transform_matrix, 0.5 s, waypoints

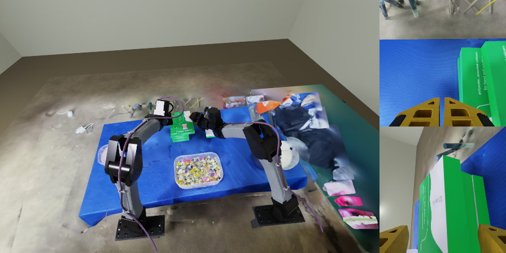R 536 27 99, 65 68 -33, 1 -44 -90, 57. L 517 200 141, 70 6 -71, 7 -100 -1, 0. Camera -101 75 815, 63 -3 -78, -8 -100 -3
right matrix: 0.757 0.011 0.654 0.536 -0.582 -0.444 0.681 0.027 0.298 -0.896 -0.330 0.099; gripper: 0.057
left matrix: 0.708 0.070 0.703 0.517 0.039 -0.997 0.060 0.200 0.705 -0.015 -0.709 0.141; gripper: 0.000

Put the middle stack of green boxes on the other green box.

right matrix: 0.765 0.003 0.645 0.532 -0.597 -0.372 0.710 0.036 0.242 -0.928 -0.283 0.084; gripper: 0.058
left matrix: 0.722 0.047 0.691 0.506 0.030 -0.999 0.036 0.195 0.692 -0.005 -0.722 0.143
